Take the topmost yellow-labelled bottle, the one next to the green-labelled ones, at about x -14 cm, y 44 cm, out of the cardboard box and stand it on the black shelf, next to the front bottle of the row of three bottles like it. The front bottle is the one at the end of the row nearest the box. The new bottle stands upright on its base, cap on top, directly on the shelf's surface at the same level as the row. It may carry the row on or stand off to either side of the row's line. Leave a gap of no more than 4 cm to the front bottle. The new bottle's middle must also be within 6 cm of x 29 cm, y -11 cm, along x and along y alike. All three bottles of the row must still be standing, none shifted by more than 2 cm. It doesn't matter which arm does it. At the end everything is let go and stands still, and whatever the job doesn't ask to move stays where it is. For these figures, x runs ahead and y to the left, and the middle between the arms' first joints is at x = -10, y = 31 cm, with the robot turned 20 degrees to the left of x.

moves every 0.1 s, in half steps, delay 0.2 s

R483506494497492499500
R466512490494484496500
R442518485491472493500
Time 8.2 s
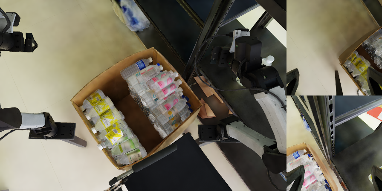C569 R580669361502559581600499498098 L384667364502589545600499497098

R425524481487464490500
R415524481488456487500
R411520482488454486500
R436510487493466488500
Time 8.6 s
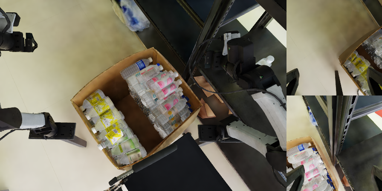C569 R569673359492564577599495514098 L384667364502589545600499497098

R435506488493466488500
R425496485496462489500
R437490489499468492500
R433488488499466492500
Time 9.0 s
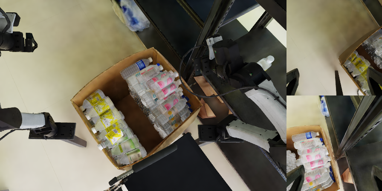C569 R559678356484570569594489533098 L384667364502589545600499497098

R425488485498462490500
R435488489501466491500
R432492486500464489500
R422492484500462489500
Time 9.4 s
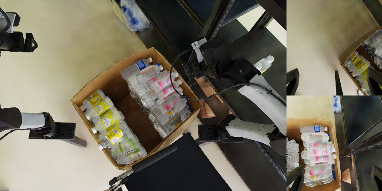C569 R548681354477575562586486549098 L384667364502589545600499497098

R432488486499466492500
R431494483498466490500
R423494479500462489500
R428492482501466493500
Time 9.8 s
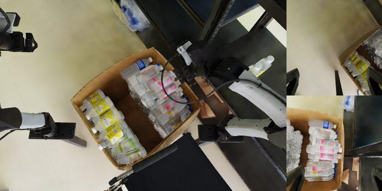C569 R539683352473578556576482563098 L384667364502589545600499497098

R427498480501464491500
R421498476501462491500
R425494479500464494500
R423502475499464492500
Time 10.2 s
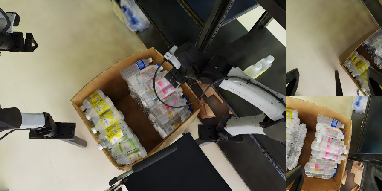C569 R528686349469581549562478575098 L384667364502589545600499497098

R420502472501462491500
R425502470501464491500
R425508468501464491500
R421510465501462491500
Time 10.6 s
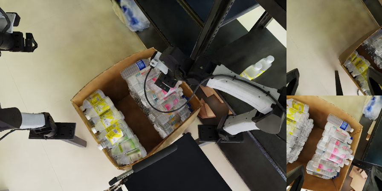C569 R517690345467585542547476585098 L384667364502589545600499497098

R423508464499464492500
R424512462499462492500
R423514460499462492500
R425516459499462492500
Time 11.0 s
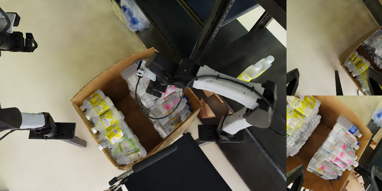C569 R507695340467588535530475592098 L384667364502589545600499497098

R426522455499462492500
R427524452499462492500
R426524450499462492500
R428526449499462492500
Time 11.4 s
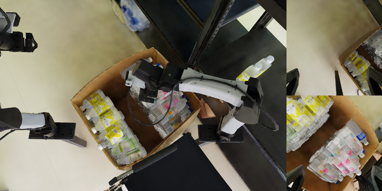C569 R497701333468591528512475596098 L384667364502589545600499497098

R429530447499462492500
R430532444499462492500
R433536441499462492500
R437538439499462492500
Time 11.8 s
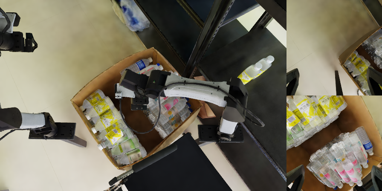C569 R487708326470593522494475597098 L384667364502589545600499497098

R439540439499462492500
R452524455499472496500
R455526453499472496500
R452530450499470496500
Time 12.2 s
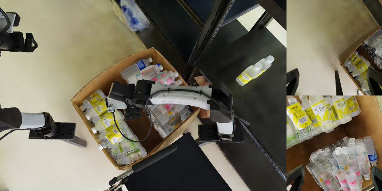C569 R479717317474595516476477594098 L384667364502589545600499497098

R445542438498466494500
R455536447499472496500
R459536447499472496500
R456536444499470496500
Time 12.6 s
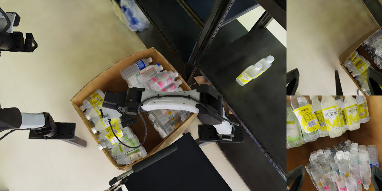C569 R475724310477596513463479591098 L384667364502589545600499497098

R453538441497470497500
R459544441497470497500
R466538447497472497500
R466528453497476499500
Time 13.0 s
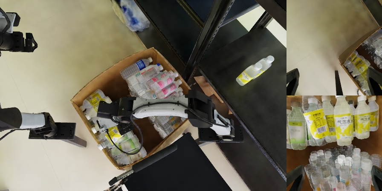C569 R471732303480597510452482586098 L384667364502589545600499497098

R468516463497480503500
R471514466497482503500
R473512470497484503500
R474514472496486501500
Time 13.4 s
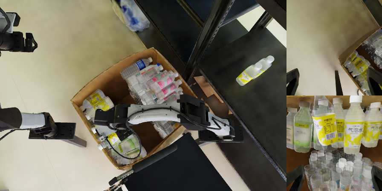C569 R469736299482598508444483581098 L384667364502589545600499497098

R475514471496486501500
R476510473497488503500
R478510472497488503500
R478510472497488503500
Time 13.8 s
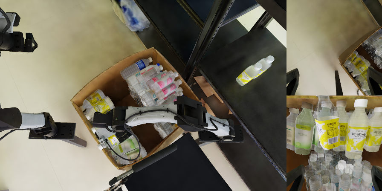C569 R468739297483598507441484579098 L384667364502589545600499497098

R476508473497488503500
R478504477497490503500
R477500481498492505500
R481498484498494505500
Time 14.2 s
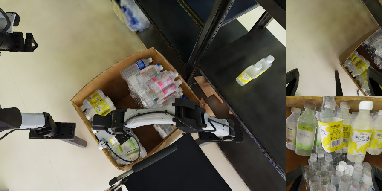C569 R467741295483598506439485578098 L384667364502589545600499497098

R481498484497494503500
R481498484497494503500
R483498483497494503500
R492502486496494501500
R496502491
